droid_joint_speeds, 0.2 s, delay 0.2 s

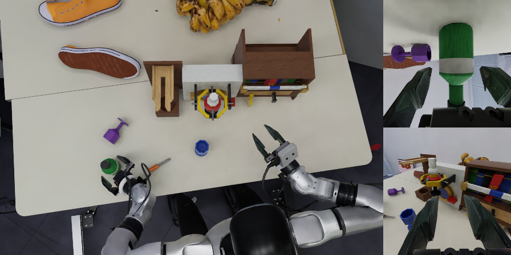R joints -2 -93 23 -59 67 -14 -38, 263 -105 205, 91 41 -9, 41 -91 0, 38. L joints -18 89 -57 -23 81 32 -57, 273 348 60, 66 55 -51, -64 77 0, 74. Camera 140 118 1106, 19 -4 -98, -21 -98 0

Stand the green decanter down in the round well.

[0.00, 0.00, 0.00, 0.00, 0.00, 0.00, 0.00, 0.52, 0.00, -0.02, 0.00, 0.04, 0.00, -0.01, 0.01, 0.09]
